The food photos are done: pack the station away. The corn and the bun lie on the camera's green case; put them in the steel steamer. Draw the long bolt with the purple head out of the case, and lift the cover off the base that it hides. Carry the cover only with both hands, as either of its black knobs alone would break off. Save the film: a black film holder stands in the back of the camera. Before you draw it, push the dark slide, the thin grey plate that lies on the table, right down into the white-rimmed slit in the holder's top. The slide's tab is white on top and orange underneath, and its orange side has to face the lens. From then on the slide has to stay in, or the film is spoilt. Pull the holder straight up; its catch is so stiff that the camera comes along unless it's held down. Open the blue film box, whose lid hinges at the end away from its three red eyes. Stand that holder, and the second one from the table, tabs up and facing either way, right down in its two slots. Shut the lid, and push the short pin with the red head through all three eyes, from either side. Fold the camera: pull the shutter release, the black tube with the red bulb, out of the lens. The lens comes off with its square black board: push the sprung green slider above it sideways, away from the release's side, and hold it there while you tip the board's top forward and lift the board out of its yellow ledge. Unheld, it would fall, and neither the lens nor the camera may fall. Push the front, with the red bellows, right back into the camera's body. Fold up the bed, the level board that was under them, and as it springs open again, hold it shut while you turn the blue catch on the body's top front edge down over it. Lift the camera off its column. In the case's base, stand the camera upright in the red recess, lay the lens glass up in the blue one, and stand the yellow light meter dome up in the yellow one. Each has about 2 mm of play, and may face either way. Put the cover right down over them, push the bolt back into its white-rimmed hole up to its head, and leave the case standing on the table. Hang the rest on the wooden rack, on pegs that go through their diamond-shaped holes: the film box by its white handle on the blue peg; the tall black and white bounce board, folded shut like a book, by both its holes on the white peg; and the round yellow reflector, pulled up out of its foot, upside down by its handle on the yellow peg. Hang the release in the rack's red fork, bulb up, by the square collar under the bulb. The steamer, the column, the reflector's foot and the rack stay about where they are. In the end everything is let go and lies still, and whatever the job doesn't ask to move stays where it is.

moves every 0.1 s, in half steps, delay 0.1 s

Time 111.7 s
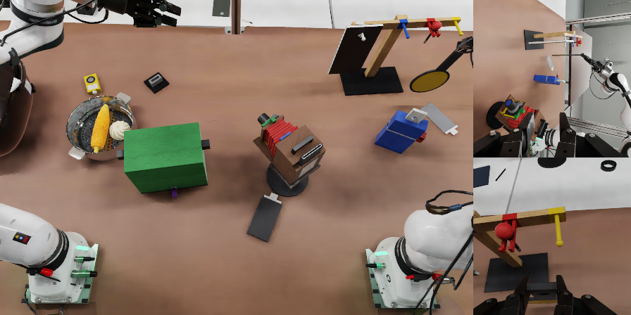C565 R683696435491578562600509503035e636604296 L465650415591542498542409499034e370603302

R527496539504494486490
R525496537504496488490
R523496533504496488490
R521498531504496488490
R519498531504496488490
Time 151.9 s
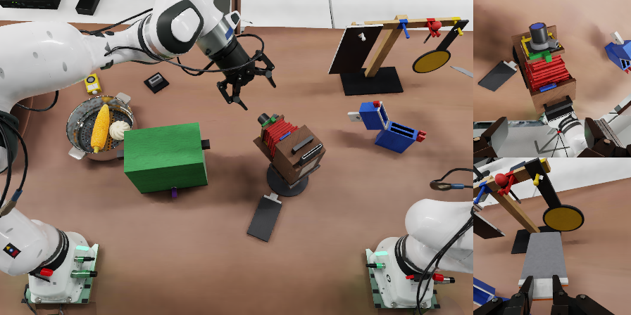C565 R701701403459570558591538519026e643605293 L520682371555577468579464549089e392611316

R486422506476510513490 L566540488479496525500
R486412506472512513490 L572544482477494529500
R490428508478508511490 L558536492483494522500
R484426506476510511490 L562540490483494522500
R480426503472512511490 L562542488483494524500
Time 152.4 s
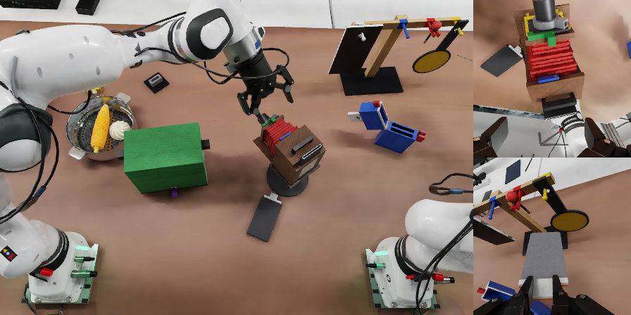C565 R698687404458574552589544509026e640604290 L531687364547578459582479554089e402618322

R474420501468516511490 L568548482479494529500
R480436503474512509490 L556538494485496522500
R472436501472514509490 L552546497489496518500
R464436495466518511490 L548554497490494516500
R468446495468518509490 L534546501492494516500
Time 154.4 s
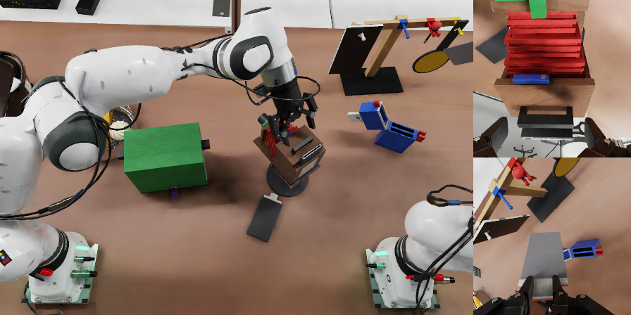C565 R666659399458589519570545444026e633603285 L548704354536579450581500559089e418636330

R486488490484510500490 L496498496
R486488492486510500490 L496500498
R490490494488508498490 L496500498
R494492494490506498490 L496500498
R500492494490504498490 L496500498
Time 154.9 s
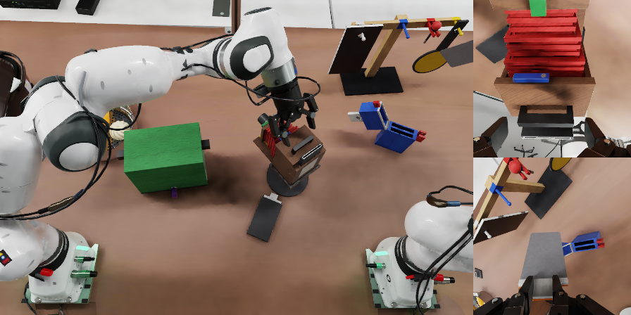C565 R663658398458589517567543439026e632603284 L548704354536579450581500559089e418636330

R502494494492504498490 L496500498
R504494496492504498490 L496500498
R504494496492504498490 L496500498
R502494498494502500490 L496500498
R502496502 L496500498
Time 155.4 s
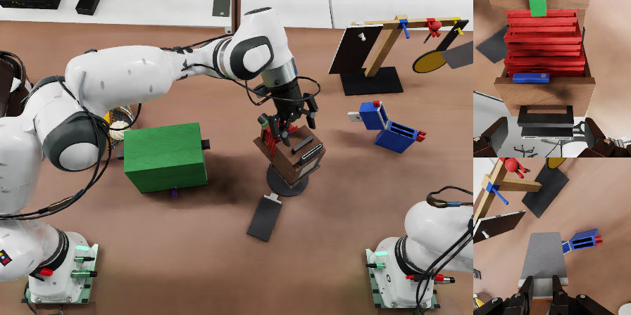C565 R662657397459590515567541437026e632603284 L548704354536579450581500559089e418636330

R504498504 L496500498
R506502506 L496500498
R506504506 L496500498
R504504506 L496500498
R502504504 L496500498
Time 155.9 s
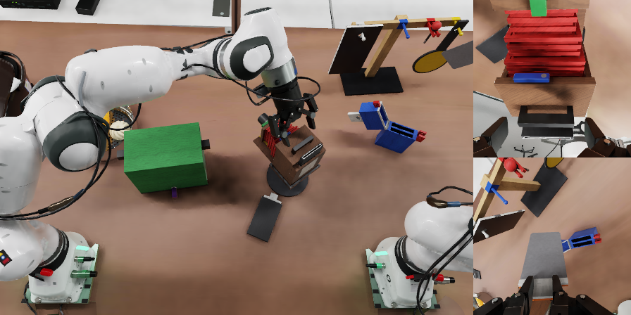C565 R663656397459590514566540437026e633603285 L548704354536579450581500559089e418636330

hold
hold
hold
hold
hold
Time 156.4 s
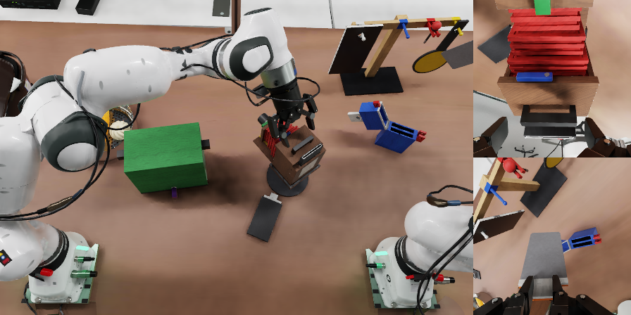C565 R663657398459590514566540436026e633603286 L547704353536579450581500558089e418635329

hold
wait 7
R470494491490510500490
R441488482480520501490 L502500500
R437486482480522501490
R425486480478524499490
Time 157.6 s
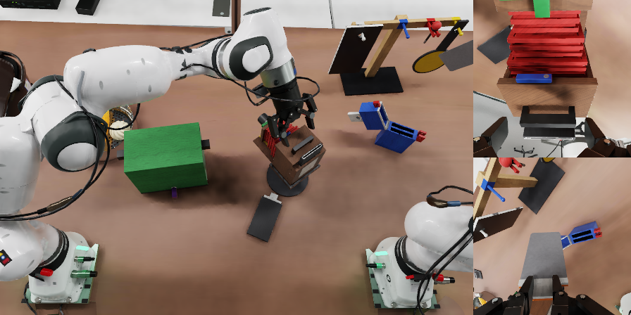C565 R659656396458590511563538432026e633603285 L547704354536579450581500559089e418635329

R421488474474528499490
R429494474476528499490
R425500470476528497490
R423504466476530497490
R421508462478530495490
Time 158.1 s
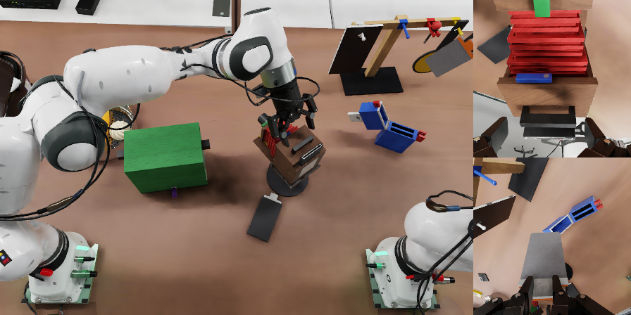C565 R645653393458591504551527419026e630603283 L547704354536579450581500559089e418635329

R417510460478532495490
R413512456478532495490
R411514455480534495490
R409514455480534495490
R407514455482536497490
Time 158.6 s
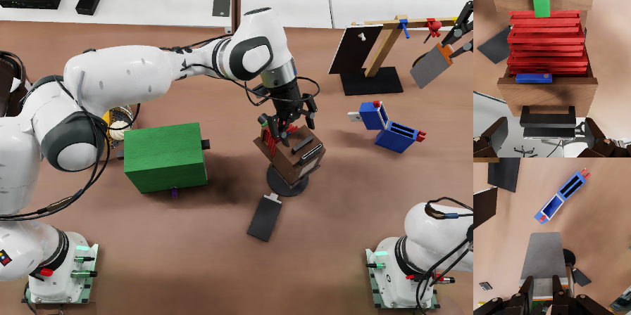C565 R629652388461592498536514408026e625603277 L547704354536579450581500559089e418635329

R405514457482536497490
R403514457484536498490
R401514457486538500490
R399514457488538500490e472514435
R427512468494530502490e480512447
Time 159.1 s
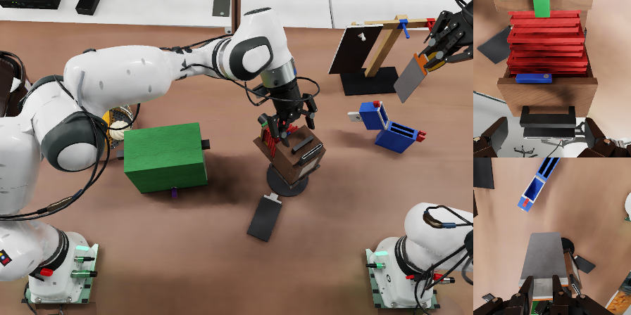C565 R613653380464593494518501402026e620604269 L547704354536579450581500559089e418635329

R427514470496530502490
R423514472496534502490
R411518468494538500490
R429518476498530500490
R427518474498532498490
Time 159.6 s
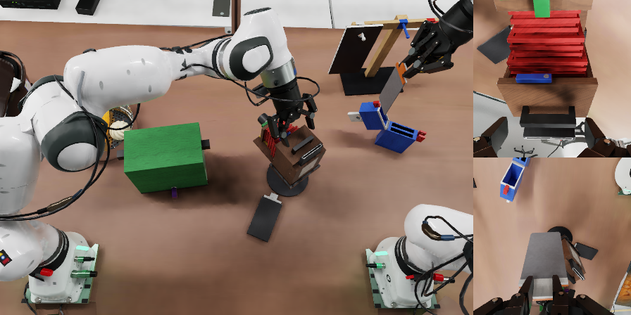C565 R599653373465593494502494400026e616606261 L547704354536579450581500559089e418635329

R425518470498536500490
R415518466498540500490
R433518476500530500490
R433518472502532498490
R429518470502538500490
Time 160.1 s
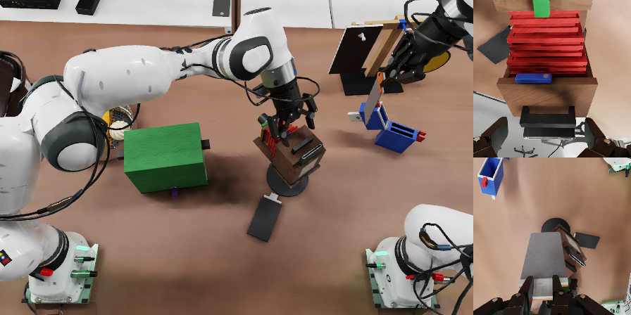C565 R586654367467594496486491401026e611610253 L547704354536579450581500559089e418635329

R423520466500540500490
R419518460504546500490
R419516456506552502490
R439516466508544502490
R447514463512546504490
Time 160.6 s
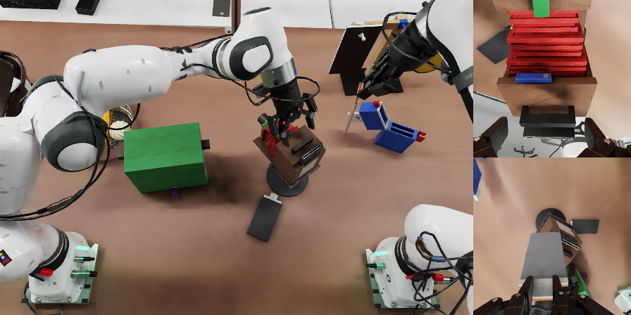C565 R572655359469595502464490407026e606616243 L547704354536579451581500559089e418635329

R447512463514550504490
R445510462516556506490
R445510458518560505490
R451514459518558505490
R459520465518554505490
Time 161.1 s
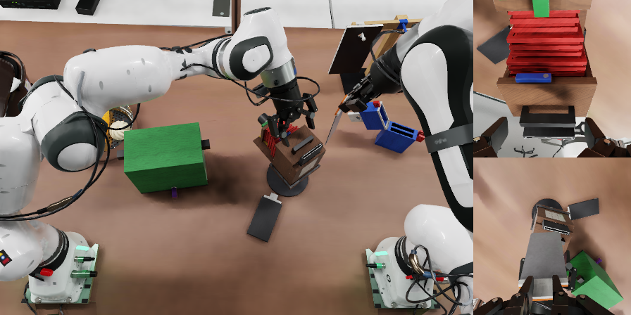C565 R561654350471594516440495420026e600629229 L547704354536579451581500559089e418635329

R469522477518546505490
R482532491514536506490
R490536502510526508490
R494538510508520508490
R496536514506516508490e468556485
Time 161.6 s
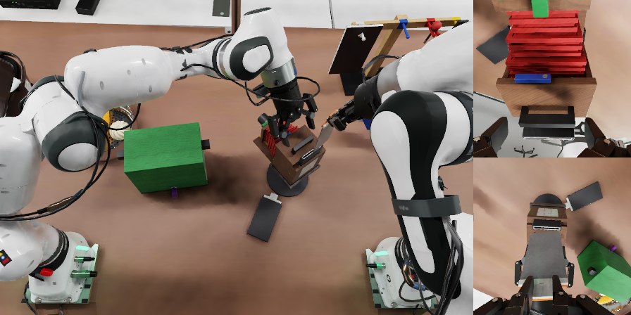C565 R555656343477593528425501434026e595644219 L547704354536579450581500559089e418635329

R496534512506516508490e466554489
R496532514506516508490
R500530514506516506490
R500528514506516506490
R502522516506514506490e466548495
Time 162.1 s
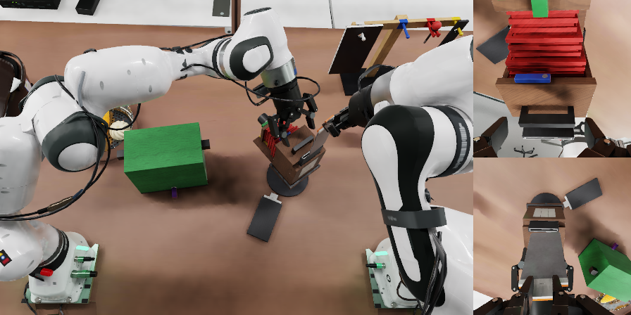C565 R554660342477593530422501437026e593649217 L547704354536579451581500559089e418635329

R503518518506512506490e468540499
R505514520504512506490
R507514520504510504490
R505514518502510504490
R504514516502510506490
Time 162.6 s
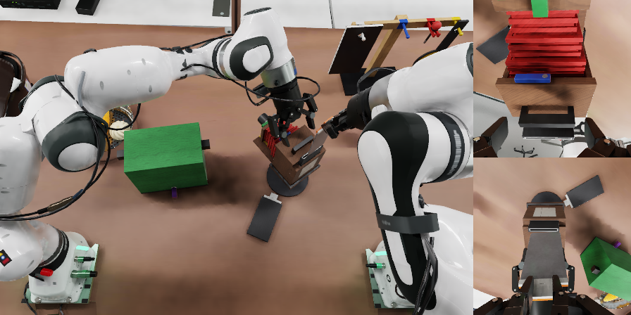C565 R553661342477592531421501438026e592652216 L547704354536579451581500559089e418635329

R504512514502508504490
R504508510504506502490
R502504506
hold
hold
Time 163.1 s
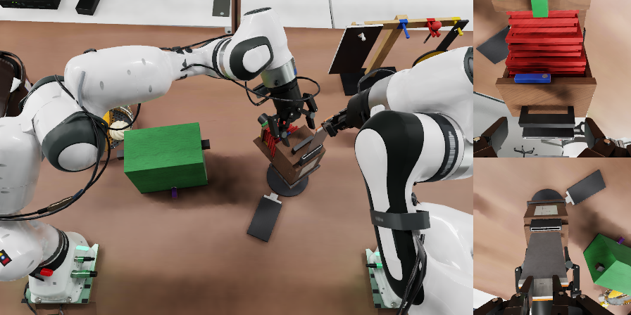C565 R554663344477591533419500442026e589655216 L547704354536579451581500559089e418635329

R498496500
R498496502
hold
hold
hold
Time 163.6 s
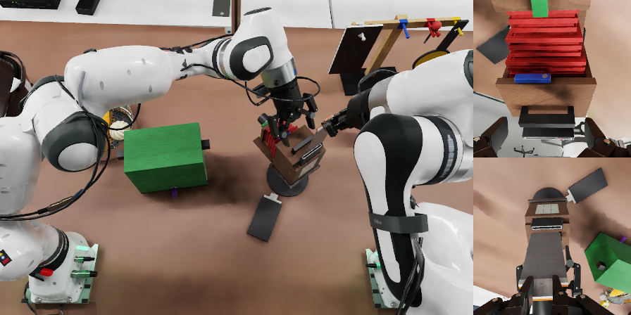C565 R554663344477591534419501442026e589656216 L547704354536579451581500559089e418635329

hold
R498508498
R496514500
R496516500
R496520500
R496522498
R496524498
R498522498
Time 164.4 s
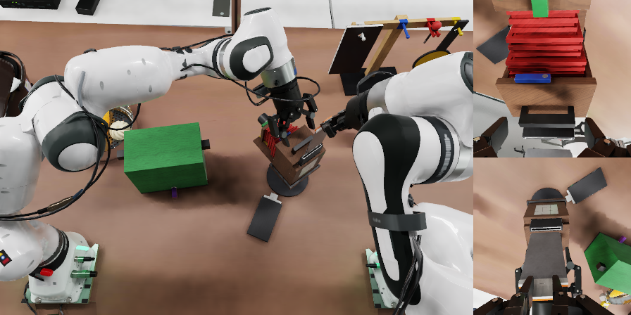C565 R554665344476591534419500442026e589656216 L547704354536579450581500559089e418635329

R498516498
R500510496
R500506496
R498504496
R498504496
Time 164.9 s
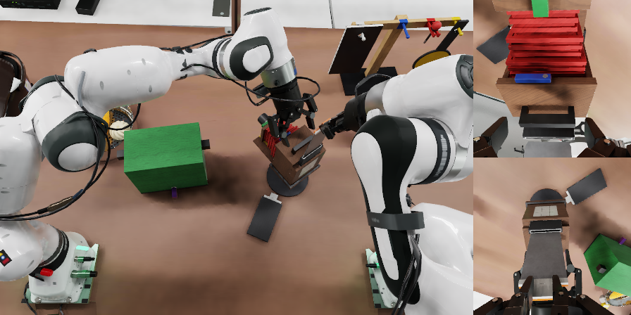C565 R554667344476591533419499442026e589656215 L547704354536579450581500558089e418635329

R498504496
R500504498
hold
hold
hold
hold
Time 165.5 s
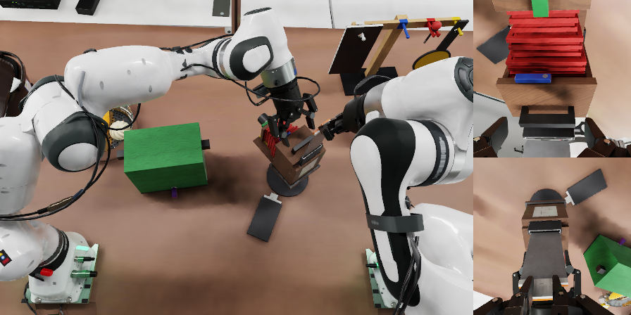C565 R554667344476591533419500441026e590657215 L547704354536579450581500558089e418635329

hold
hold
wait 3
R500504502
R500510502
R502516502
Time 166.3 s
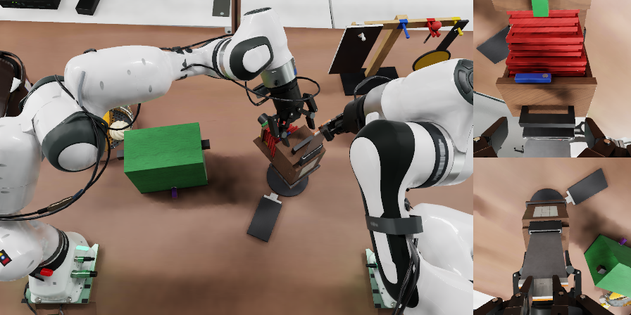C565 R554668344476591534419500442026e590657215 L547704354536579450581500559089e418635329

R502520500
R502518500
R502512498
R500506498
hold
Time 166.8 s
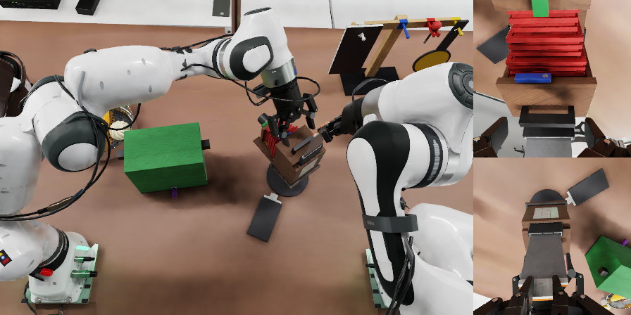C565 R554671344476591533419500442026e589658214 L547704354536579450581500559089e418635329

hold
hold
hold
R500508498
R500514498
R500524498
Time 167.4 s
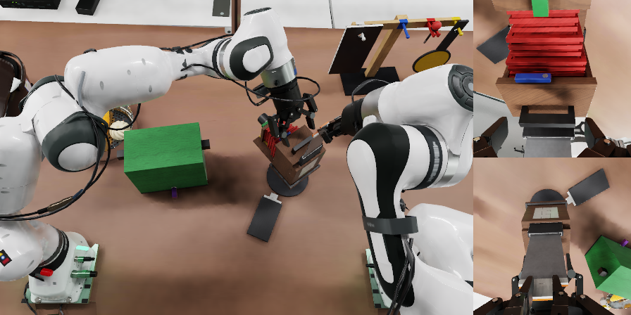C565 R554671344476591534419500441026e590659214 L547704354536579450581500559089e418635329

R500530498
R500538500e514508490
R502542498e518508487
R500546498
R500546496
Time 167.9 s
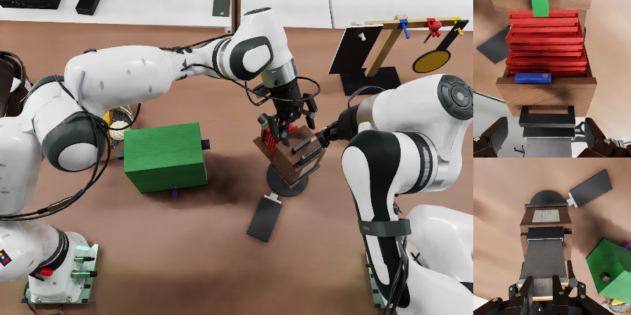C565 R554677344476591534419501441026e592661212 L547704354536579450581500559089e418635329

R502550498
R502552498e522508487
R502556498e526506485
R500558496
R500558494
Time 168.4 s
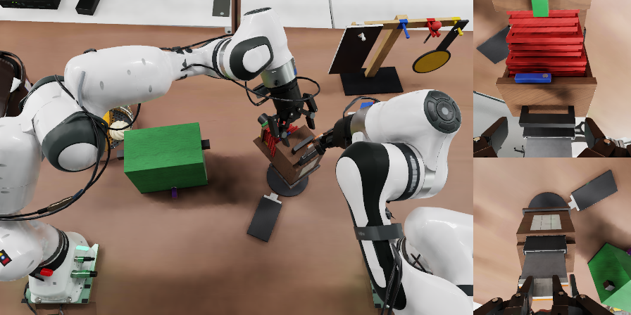C565 R554687345476591534419501441026e595663210 L547704354536579450581500559089e418635329

R500552496
R500540496e522496491
R498532496e522492493
R498526494
R498526494
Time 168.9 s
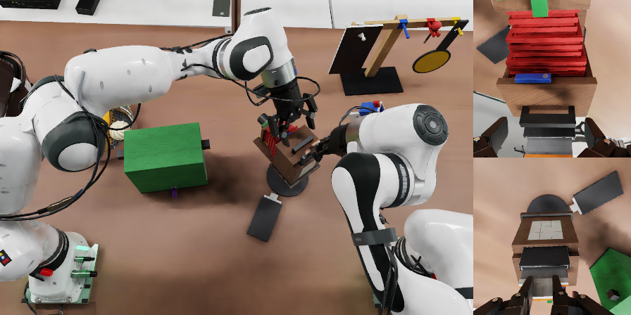C565 R554695345476591534420501440026e599664208 L547704354536579450581500559089e418635329

R498524496
R498524496
R498524496e512480502
R498524496e514480500
R496520496
